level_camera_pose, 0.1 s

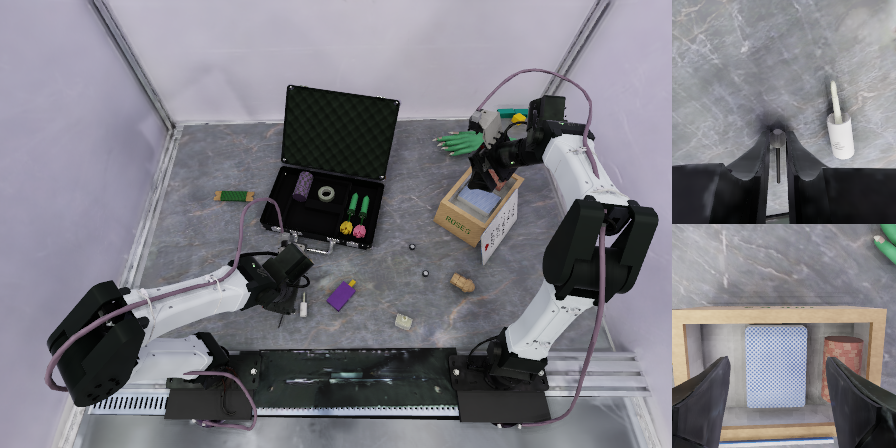R 324 711 542, -47 75 46, 66 -5 75, 70. L -144 842 263, 7 95 31, 97 1 -26, 10. Camera 859, -2 87 50, 100 3 0
R581678386453575546566495575070 L464711316507595531597501474010

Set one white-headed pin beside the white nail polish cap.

R581678385453575546566495575070 L464711316507595531597501474000
